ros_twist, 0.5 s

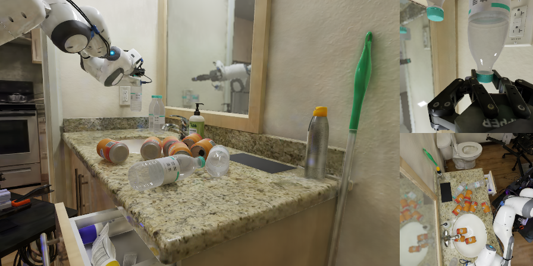R 877 36 320, 92 33 -19, -34 94 1, 31. Camera -294 -838 211, 92 38 -15, 38 -92 3

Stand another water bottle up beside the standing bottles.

twist: {linear: {x: 0.062, y: 0.021, z: -0.109}, angular: {x: 0.00, y: -0.01, z: 0.00}}
gripper: {position: 0.000}
